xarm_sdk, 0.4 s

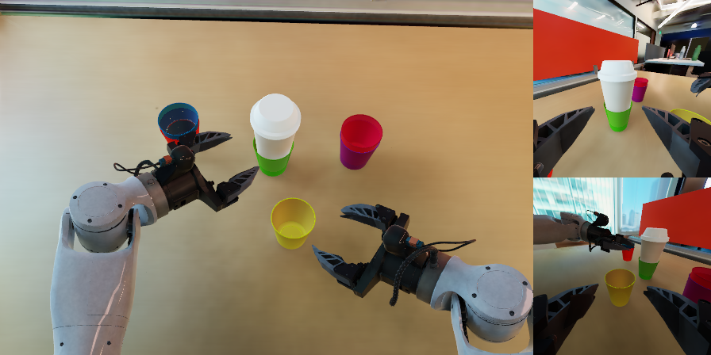R 396 -52 109, 53 79 -30, 83 -56 -1, 78. L 533 111 122, 61 -76 -22, -78 -63 0, 78. Camera 102 48 813, 49 2 -87, 3 -100 0
right.set_servo_cartesian([395.7, -51.6, 109.3, -178.2, -72.3, 54.6])
right.set_gripper_position(840)
left.set_servo_cartesian([533.2, 110.6, 121.8, -179.1, -77.1, -51.9])
left.set_gripper_position(837)

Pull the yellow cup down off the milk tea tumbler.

right.set_servo_cartesian([395.7, -51.8, 109.2, -178.3, -72.3, 54.7])
right.set_gripper_position(850)
left.set_servo_cartesian([529.5, 116.5, 122.9, -179.2, -77.2, -51.6])
left.set_gripper_position(850)
